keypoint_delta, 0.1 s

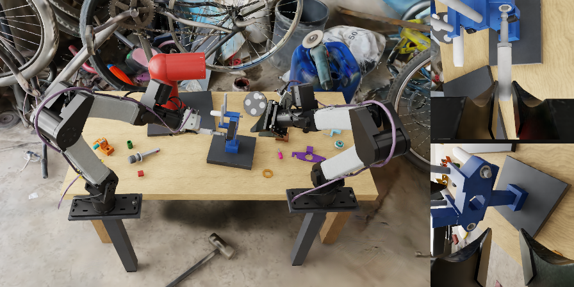R 146 862 813, -70 54 46, 68 70 21, 38. L -62 852 806, 83 54 15, -17 50 -85, 18. Camera 1402, 0 75 66, 100 0 0

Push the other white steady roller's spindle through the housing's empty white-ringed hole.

R500500500 L508501501502491515496509485
